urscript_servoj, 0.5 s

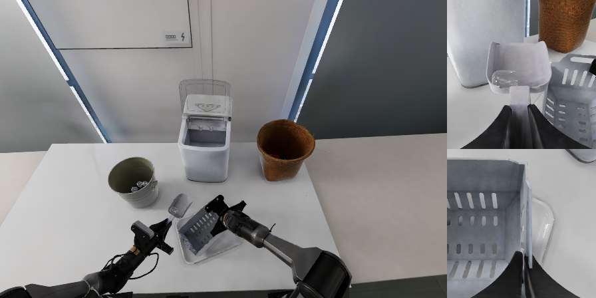R joints 46 89 -51 -23 33 17, 290 -87 126, 47 14 -87, 63 -74 22, 3. L joints -39 75 -4 -4 -54 -5, 247 123 170, 81 -54 -23, -56 -83 0, 17. Camera -51 -58 939, 65 -3 -76, -2 -100 2
servoj([0.8109, 1.5447, -0.8906, -0.3986, 0.5729, 0.3014]) # right
rq_move(248) # right
servoj([-0.6812, 1.3156, -0.0714, -0.0739, -0.9416, -0.0886]) # left
rq_move(211) # left

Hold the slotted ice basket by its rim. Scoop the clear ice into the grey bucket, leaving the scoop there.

servoj([0.5579, 1.6116, -0.8429, 0.2328, 0.4402, -0.3938]) # right
rq_move(255) # right
servoj([-0.2364, 1.1419, -0.2967, -0.0088, -0.5049, -0.1041]) # left
rq_move(255) # left
